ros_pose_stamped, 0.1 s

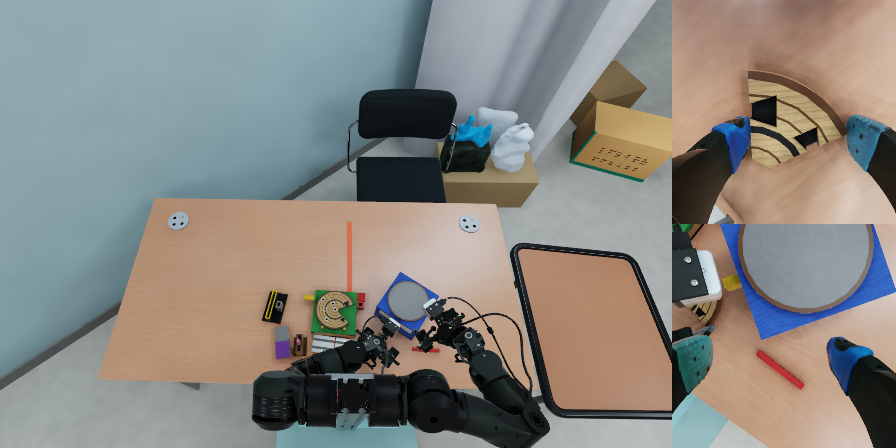R 235 -235 187, 47 32 -82, 57 -82 1, 71. L 209 -110 12, 24 -20 -95, -63 -77 0, 58. Camera -84 30 1320, 51 1 -86, 1 -100 0
right_pose: {position: {x: 0.2349, y: -0.2351, z: 0.1866}, orientation: {x: -0.911, y: -0.284, z: -0.287, w: 0.086}}
right_gripper: {position: 0.0714}
left_pose: {position: {x: 0.2091, y: -0.1103, z: 0.0123}, orientation: {x: 0.930, y: -0.331, z: 0.151, w: 0.056}}
left_gripper: {position: 0.0583}

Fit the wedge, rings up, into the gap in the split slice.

right_pose: {position: {x: 0.2348, y: -0.2350, z: 0.1865}, orientation: {x: -0.911, y: -0.284, z: -0.287, w: 0.086}}
right_gripper: {position: 0.0710}
left_pose: {position: {x: 0.2144, y: -0.1010, z: 0.0375}, orientation: {x: 0.925, y: -0.346, z: 0.151, w: 0.054}}
left_gripper: {position: 0.0170}
